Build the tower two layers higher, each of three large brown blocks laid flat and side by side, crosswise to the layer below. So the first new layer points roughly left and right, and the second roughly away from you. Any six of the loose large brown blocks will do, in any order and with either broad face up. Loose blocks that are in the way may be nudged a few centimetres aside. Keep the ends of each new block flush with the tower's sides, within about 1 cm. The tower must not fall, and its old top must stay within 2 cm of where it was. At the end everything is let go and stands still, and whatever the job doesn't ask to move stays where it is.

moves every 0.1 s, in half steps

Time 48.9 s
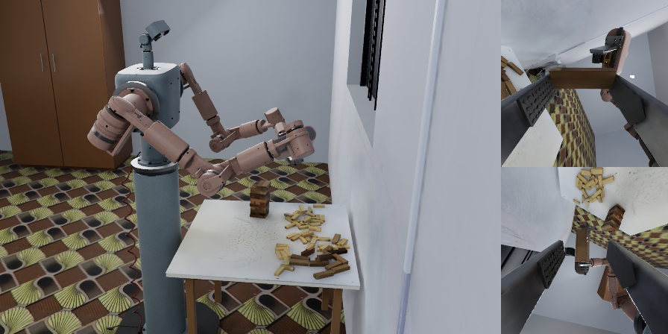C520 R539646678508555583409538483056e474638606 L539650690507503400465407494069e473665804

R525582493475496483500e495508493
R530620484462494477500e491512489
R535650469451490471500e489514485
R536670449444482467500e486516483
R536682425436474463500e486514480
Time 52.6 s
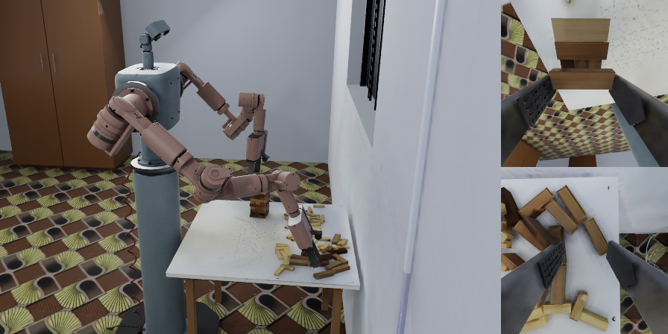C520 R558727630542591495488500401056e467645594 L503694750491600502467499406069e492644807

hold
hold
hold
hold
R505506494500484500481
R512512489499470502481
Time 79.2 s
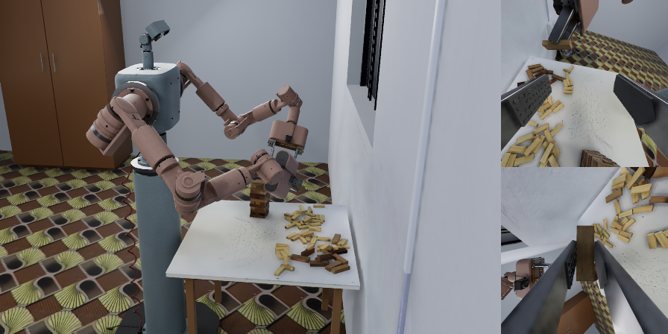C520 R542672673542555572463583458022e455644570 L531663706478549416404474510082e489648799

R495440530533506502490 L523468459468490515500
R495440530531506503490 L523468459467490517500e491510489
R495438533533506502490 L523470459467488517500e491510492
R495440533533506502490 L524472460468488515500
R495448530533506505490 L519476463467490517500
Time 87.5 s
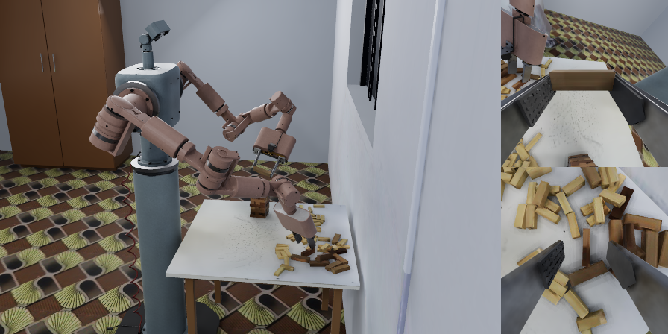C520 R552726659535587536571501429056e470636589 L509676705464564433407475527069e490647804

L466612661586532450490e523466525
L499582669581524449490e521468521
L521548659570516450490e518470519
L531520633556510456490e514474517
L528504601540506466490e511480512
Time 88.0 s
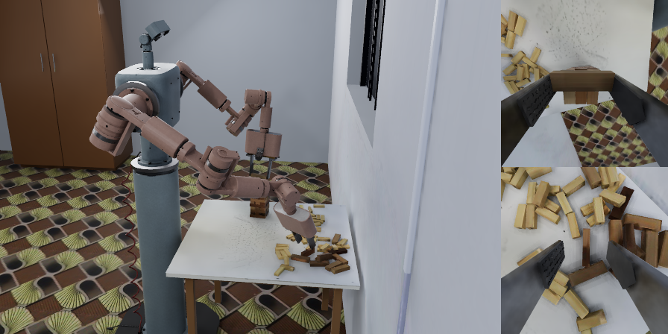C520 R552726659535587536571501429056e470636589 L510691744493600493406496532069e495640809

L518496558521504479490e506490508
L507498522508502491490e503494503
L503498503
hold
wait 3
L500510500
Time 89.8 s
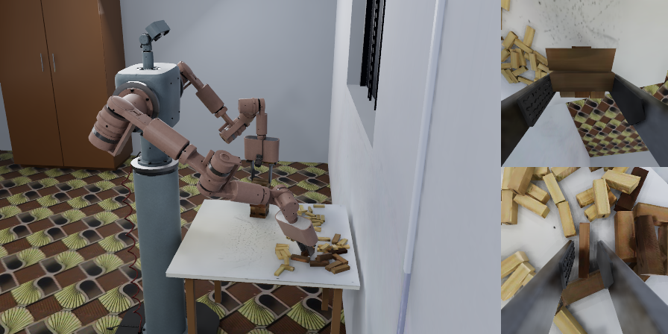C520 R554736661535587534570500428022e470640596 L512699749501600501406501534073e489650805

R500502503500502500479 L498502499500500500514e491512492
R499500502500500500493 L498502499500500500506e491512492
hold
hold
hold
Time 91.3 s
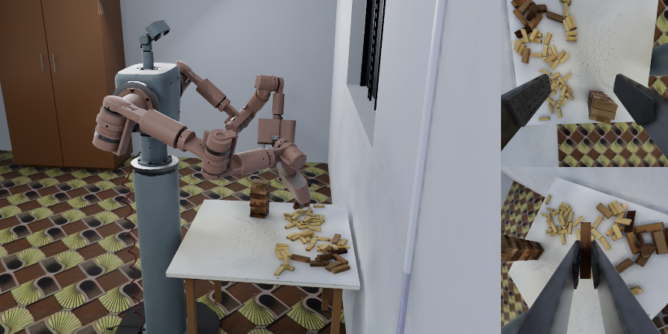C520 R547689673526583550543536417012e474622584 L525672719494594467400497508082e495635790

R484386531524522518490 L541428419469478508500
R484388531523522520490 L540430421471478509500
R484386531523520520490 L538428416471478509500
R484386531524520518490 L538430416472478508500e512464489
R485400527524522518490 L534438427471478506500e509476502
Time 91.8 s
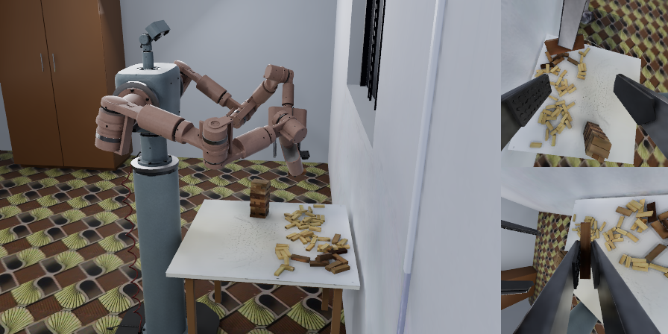C520 R543660681523575562516560422012e475613582 L536653697497581441401488489082e498627786

R488412524524520518490 L532444438471478506500
R491438516518516513490 L521464457478484507500
R494460510513512509490 L511478472482488506500
R499484504506506505490 L505492488492494503500e503504515
R500496500 Le507496517
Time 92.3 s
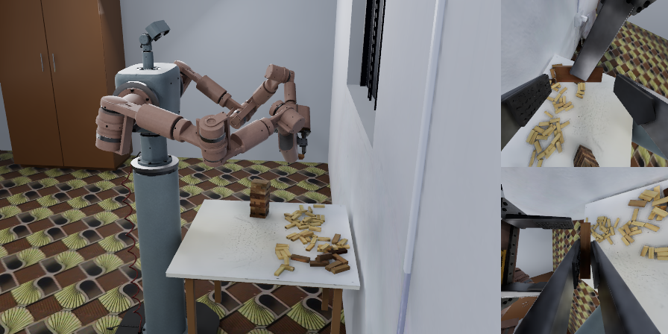C520 R541649685524569568501570429012e475610580 L540646689501571430404481480082e497628786

hold
hold
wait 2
L502502494
L505506491
L505506491
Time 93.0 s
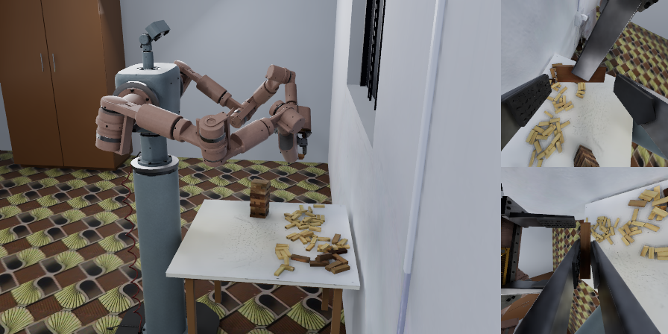C520 R541649685524569568501570429012e475610580 L540647688501571430404481479082e498627787

L504504493e507492514
L501502493e508488518
L503504497
L503504497
L501504496
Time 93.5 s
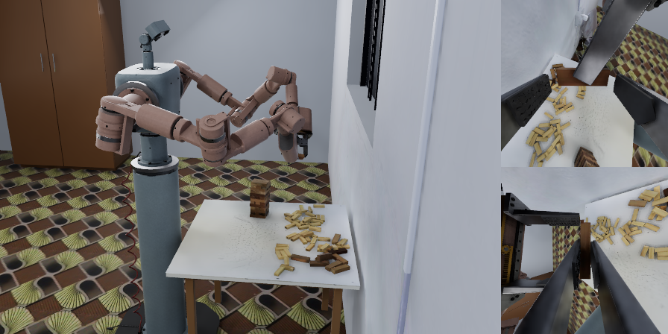C520 R541649685524569568501570429012e475610580 L541648687501571430404481479082e499625788

L501504496e505494512
L501504496498502499500e505492515
L501504498
L500504497
L501502496
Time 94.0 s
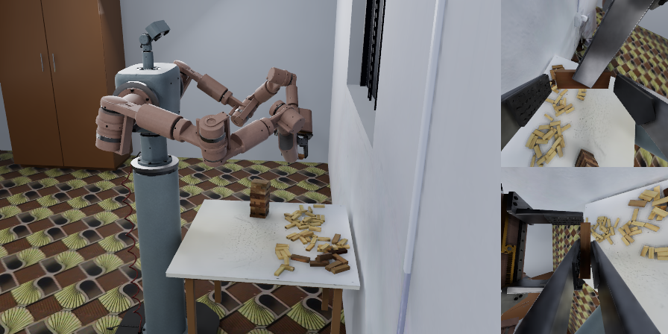C520 R541649685524569568501570429012e475610580 L541649686501571429404481480082e500624790

L501504496
L500504497
L500502497e505492510
L498504496e506492511
L501504498
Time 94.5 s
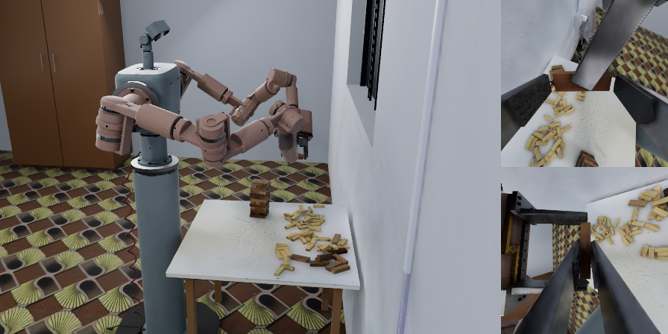C520 R541649685524569568501570429012e475610580 L541650685501571429404482480082e500623790

L500504497
L501504496
L500502497500500500477
L500500500500500500477
L498500499500500500491
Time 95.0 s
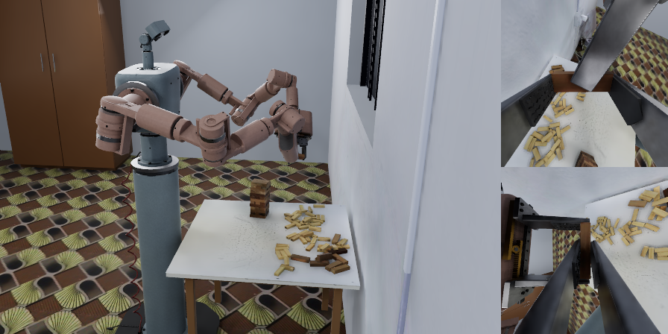C520 R541649685524569568501570429012e475610580 L541650684501571429404481480066e500623790

L500500500500500500493
L500500500500500500493
L500502500500500500493
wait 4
R500500500500500500540
R500500500500500500540
R502500501500500500526
R502500501500500500506
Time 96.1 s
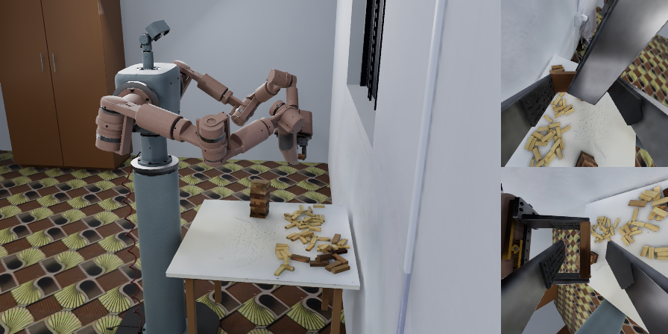C520 R541649685524569568501570429055e475610579 L541650684501571429404481480066e500623790

hold
hold
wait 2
R498494493 L500494503
R495488488 L500490506
R490472472 L499478513
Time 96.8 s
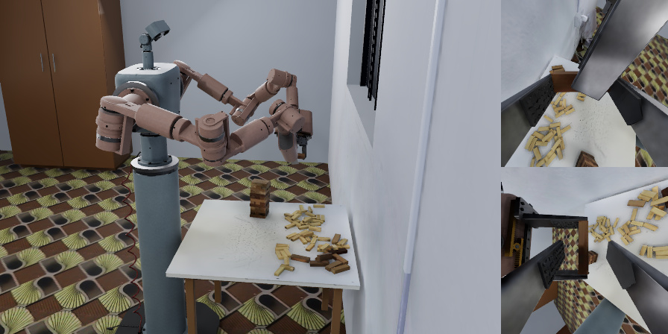C520 R540647683524569568501570428056e474609578 L541649685501571429404481480066e500623791

R487458457 L501466520
R489460458 L503468518
R490468465 L501474517
R496482480 L501486508
R500494494 L502494501
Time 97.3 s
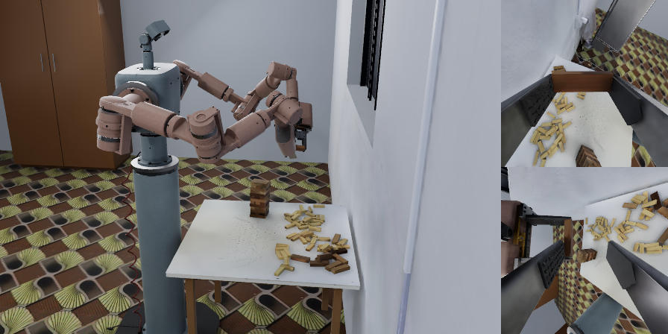C520 R538639675524569568501570429056e472606572 L542643688501571429404482480066e501620793

hold
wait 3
L493518515505504497490e501506508
L474564557523514488490e499516526
L456616612544526480490e499528547
L436654662562538477490e495536564
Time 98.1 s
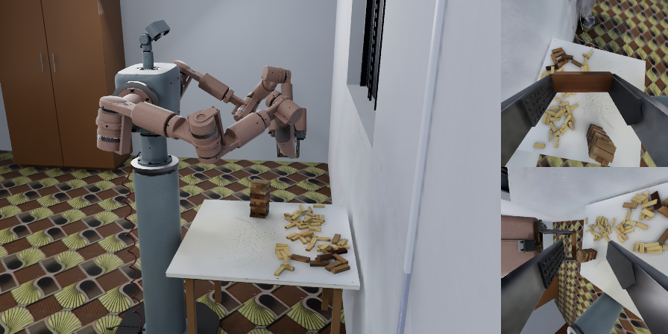C520 R538639675524569568501570429056e472606572 L535659704500585447400496492066e501624800

L422666700571546479490e491540574
L417650714570548484490e486542578
L420620706564546490490e484538571
L434584671551538494490e486530556
L459546605531522498490e490518536
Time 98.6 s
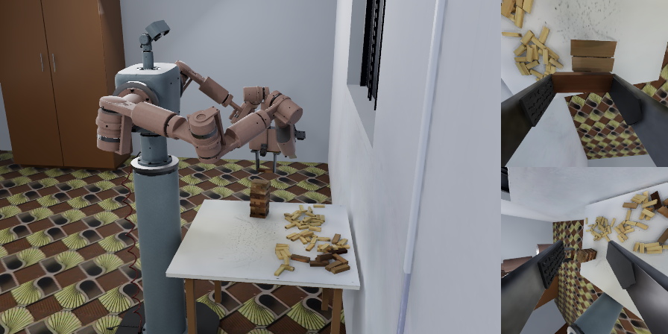C520 R538639675524569568501570429056e472606572 L516689753501600499405501532066e498632815

L483518544513508501490e495506515
L496504507
hold
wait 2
L498512499
L497522495497500500490
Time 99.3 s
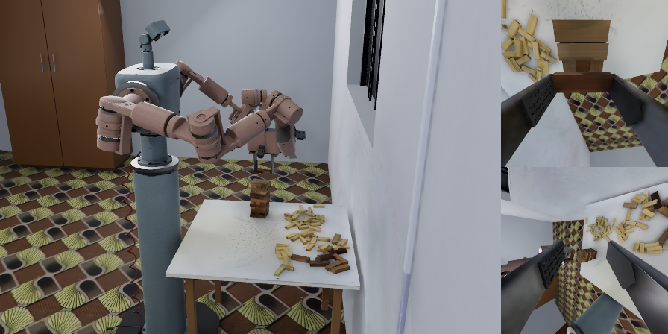C520 R538639675524569568501570429056e472606572 L515692756501600502406500534066e497634817

L495526493e478548486
L497526495499498502490e473558479
L494526492
L495526496
L497518497e480536483
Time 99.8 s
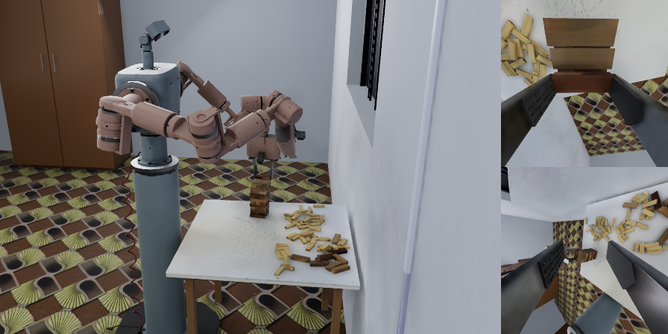C520 R538639675524569568501570429056e472606572 L514698754501600501406500534066e493642814

L497512495e478540476
L497508492
L497506495
L498502499500500500517
L498500499500500500517e492512491
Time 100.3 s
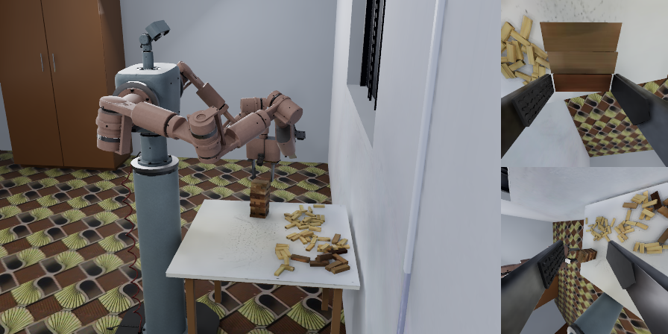C520 R538639675524569568501570429056e472606572 L514700753500600501406500533078e491647811

L498500499500500500507e492512491
hold
hold
hold
L502488501
L500476500
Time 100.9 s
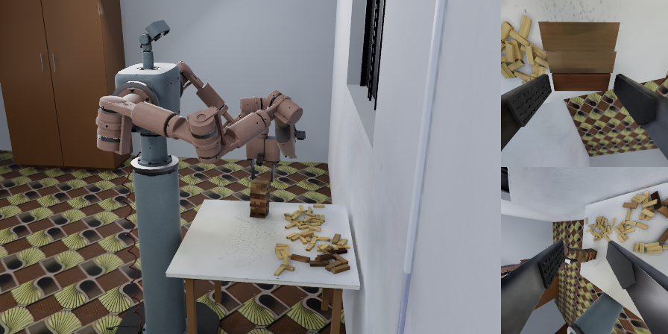C520 R538639675524569568501570429056e472606572 L513699753500600501406500533082e490647809

L508456491
L517438480e515476458
L519428475e518470449
L519426472
L517442478
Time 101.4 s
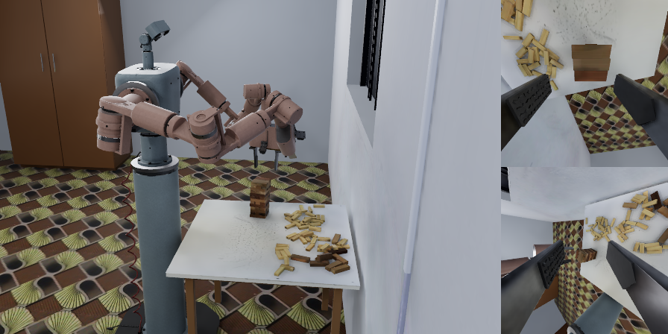C520 R538639675524569568501570429056e472606572 L517683749500600501406500534082e495640801

L512456484
L507476492
L503492497
hold
hold
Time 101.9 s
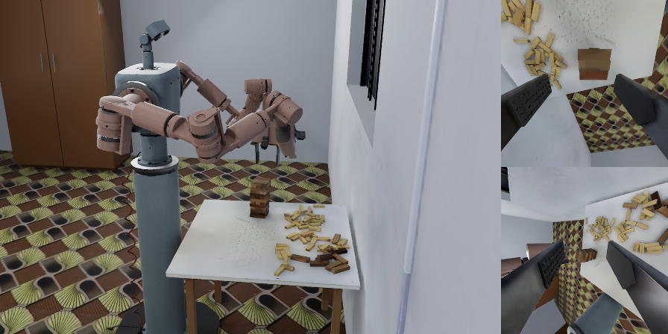C520 R538639675524569568501570429056e472606572 L518679747500600500406500534082e496637799

hold
hold
hold
hold
hold
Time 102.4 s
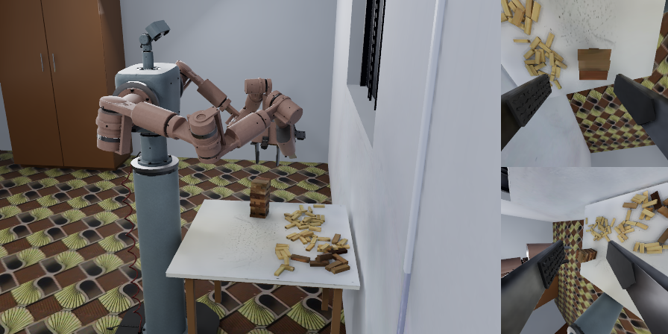C520 R538639675524569568501570429056e472606572 L518679747500600500406500534082e496637799

hold
hold
hold
hold
hold
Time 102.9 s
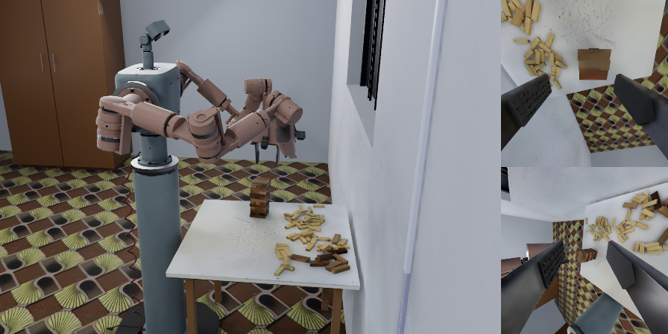C520 R538639675524569568501570429056e472606572 L518679747500600500406500534082e496637799

done
